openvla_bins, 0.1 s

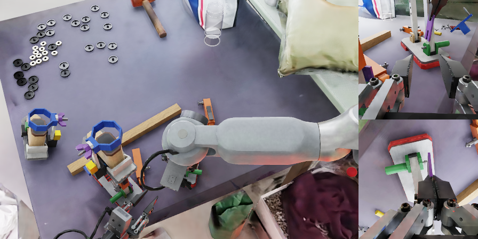R -4 124 1022, -6 27 96, -93 -36 4, 3. L -78 207 1008, 59 -62 52, 80 50 -33, 34. Camera 1030, 0 -55 -84

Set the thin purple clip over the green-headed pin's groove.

129 127 130 135 132 119 0 127 128 128 128 128 128 87
